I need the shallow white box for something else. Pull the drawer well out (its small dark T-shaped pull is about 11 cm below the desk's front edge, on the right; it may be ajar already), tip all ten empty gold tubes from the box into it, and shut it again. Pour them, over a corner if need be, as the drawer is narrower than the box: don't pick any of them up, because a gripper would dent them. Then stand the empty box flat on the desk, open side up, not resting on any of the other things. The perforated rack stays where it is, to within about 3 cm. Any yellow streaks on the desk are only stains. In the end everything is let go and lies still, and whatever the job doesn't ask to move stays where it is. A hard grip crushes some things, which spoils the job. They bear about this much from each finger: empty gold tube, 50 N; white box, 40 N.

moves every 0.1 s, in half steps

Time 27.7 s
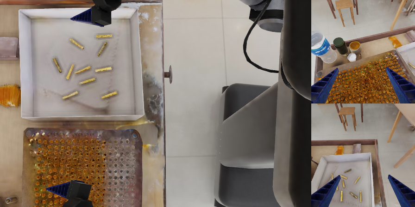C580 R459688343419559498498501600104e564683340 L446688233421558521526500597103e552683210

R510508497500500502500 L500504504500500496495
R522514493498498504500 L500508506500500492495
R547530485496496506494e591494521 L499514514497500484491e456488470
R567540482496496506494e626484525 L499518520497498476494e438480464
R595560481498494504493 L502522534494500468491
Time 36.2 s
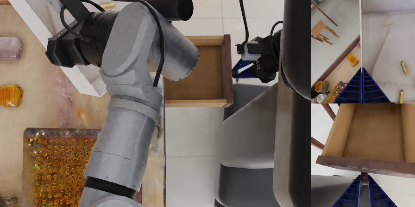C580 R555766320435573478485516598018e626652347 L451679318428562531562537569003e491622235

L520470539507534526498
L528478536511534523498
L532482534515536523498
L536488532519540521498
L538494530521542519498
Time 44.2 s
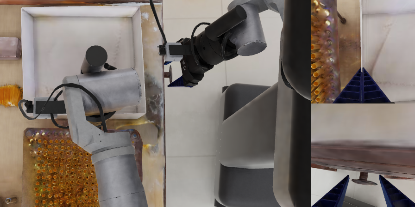C580 R509767320436573478485516598066e604673345 L459729286469595500499499600003e499650226

R492496498
R492496498
R492496498
R494492500 L500502500500500500514
R498488502 L500502500500500500507
R504480504 L502494500
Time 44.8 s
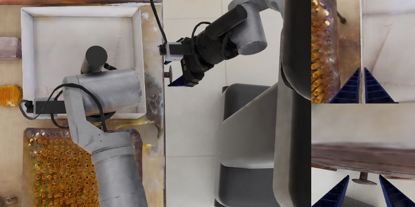C580 R509766320435573478485516598066e605672346 L459729286469595500499499600010e499650226

R512478505 L504486502
R523474509 L506466500500500500521
R535472510 L508452500500500500521
R537470510 L510434501502500500511
R537470510 L514424503
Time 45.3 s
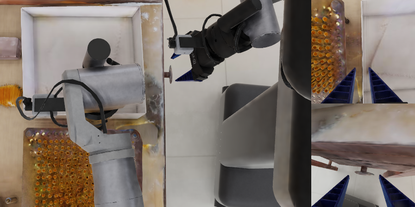C580 R514758322434572478484515598066e612667348 L462718286470595500499499600029e497647224

R531474510 L514420503
R525480509 L514424503
R518488505 L510444501
R514494501 L506464502e484462497
R510500501 L504482500e488468499
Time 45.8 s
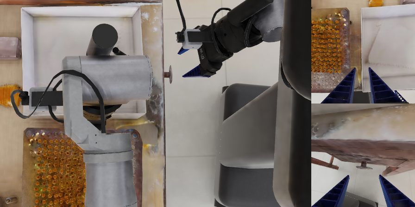C580 R518753323434572478484515598066e616662349 L465704286470595501499499600029e494640223

R508502502 L496492500
R506504502
R506504500
R506504500
R506504500
R506504500
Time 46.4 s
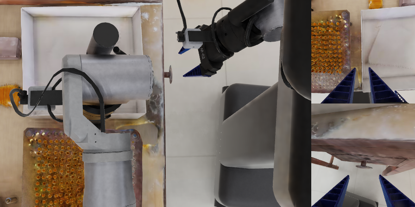C580 R519754323434572478485516598066e616662350 L464704286469595501499499600029e493638223

R504502500
hold
hold
hold
hold
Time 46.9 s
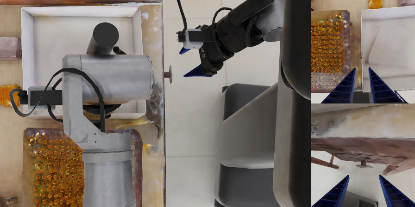C580 R519754323435572478485516598066e616662350 L464703286469595501499499600029e493638223

hold
hold
hold
hold
hold
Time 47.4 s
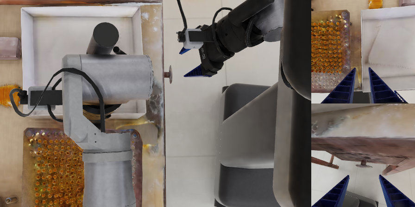C580 R519754323435573478485516598066e616662350 L464703286469595501499499600029e493638223

hold
hold
hold
hold
hold
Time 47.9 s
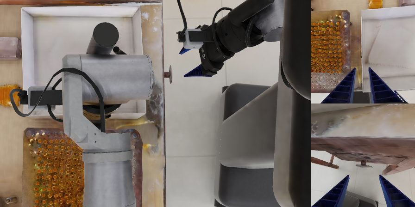C580 R519754323435573478485516598066e616662350 L464703286469595501499499600029e493638223

done
